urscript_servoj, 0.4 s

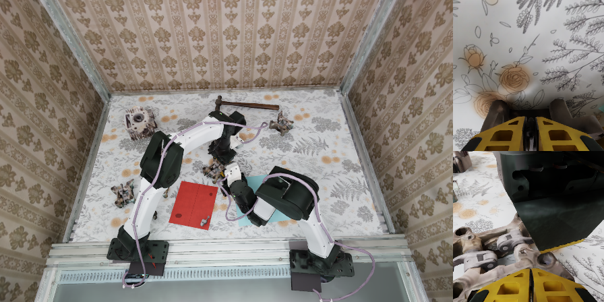R joints 57 122 35 68 25 9, 302 30 38, 82 49 -30, 51 -86 -1, 0. L joints -36 132 109 -69 -1 4, 350 45 42, -2 3 -100, -65 -76 -1, 6. Camera -152 -30 946, 52 6 -85, 7 -100 -3
servoj([0.9989, 2.1289, 0.6098, 1.1927, 0.4347, 0.1526]) # right
rq_move(255) # right
servoj([-0.6369, 2.3047, 1.8981, -1.1988, -0.0163, 0.0738]) # left
rq_move(238) # left

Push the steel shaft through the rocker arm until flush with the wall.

servoj([0.9951, 2.1391, 0.6237, 1.1742, 0.4295, 0.1542]) # right
servoj([-0.6369, 2.3048, 1.8983, -1.1984, -0.0187, 0.0738]) # left
rq_move(255) # left
